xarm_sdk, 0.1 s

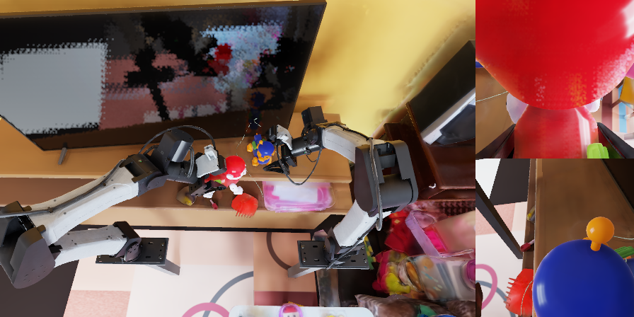R 292 -108 251, -3 85 -53, 99 -4 -11, 97. L 180 40 315, 13 -76 -63, -98 -18 1, 54. Camera -128 -8 1015, 47 0 -88, 2 -100 1
right.set_servo_cartesian([292.4, -108.0, 251.0, -168.0, -57.1, 77.7])
right.set_gripper_position(843)
left.set_servo_cartesian([180.0, 40.0, 315.2, 178.8, -50.8, -78.7])
left.set_gripper_position(467)

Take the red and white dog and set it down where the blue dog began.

right.set_servo_cartesian([284.3, -119.8, 306.8, -176.6, -58.2, 83.8])
right.set_gripper_position(847)
left.set_servo_cartesian([179.7, 39.9, 315.0, 178.7, -50.7, -78.7])
left.set_gripper_position(411)
